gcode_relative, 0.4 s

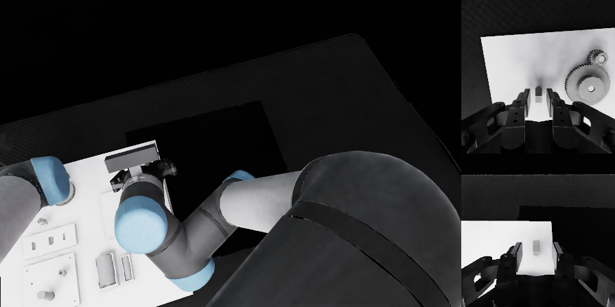R 521 81 73, 71 -2 -71, -2 -100 1, 38. L 541 362 39, 0 0 -100, -8 -100 0, 23. Camera 159 -1 775, 42 -14 -90, -32 -95 0

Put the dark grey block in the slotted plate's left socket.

T2 G91 G1 X0.4 Y0.0 Z0.2 A0.0 B-0.1 C0.5 S0.5
